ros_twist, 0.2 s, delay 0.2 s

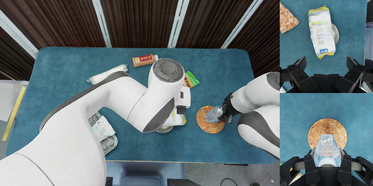R 404 -376 132, 0 1 -100, -95 32 0, 46. L 382 -71 218, -1 -4 -100, -100 6 0, 85. Camera 207 -3 843, 37 1 -93, 3 -100 -1

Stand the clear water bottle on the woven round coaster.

right_twist: {linear: {x: -0.001, y: -0.003, z: -0.001}, angular: {x: -0.02, y: 0.02, z: 0.00}}
right_gripper: {position: 0.085}
left_twist: {linear: {x: 0.000, y: 0.000, z: 0.000}, angular: {x: 0.00, y: 0.00, z: 0.00}}
left_gripper: {position: 0.085}
